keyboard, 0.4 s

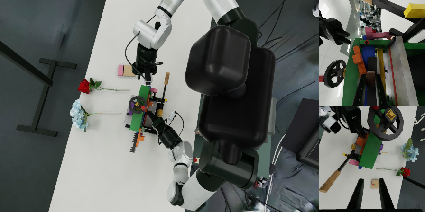R -77 969 370, -17 91 -39, -97 -22 -9, 31. L -42 1081 197, -62 -1 78, -1 100 0, 18. Camera 1250, 0 97 22, 100 0 0

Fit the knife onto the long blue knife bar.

L> a1 r1 s1 z11
